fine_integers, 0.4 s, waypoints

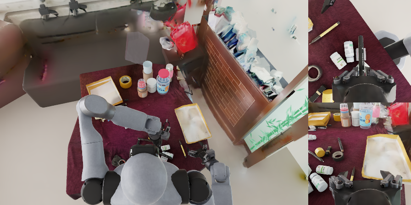R 309 -301 109, 76 28 -59, 36 -93 2, 90. L 266 -72 103, -21 -13 -97, -89 44 14, 18. Camera -128 -25 1313, 54 -2 -84, -3 -100 0
30893,-30147,10945,-26286,-5082,-13403,8980,26588,-7214,10303,15427,-24464,-67,1842

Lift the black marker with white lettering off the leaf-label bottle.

36852,-19174,10560,-23635,-10881,-11952,7717,20198,-399,6440,14827,-24526,2207,248
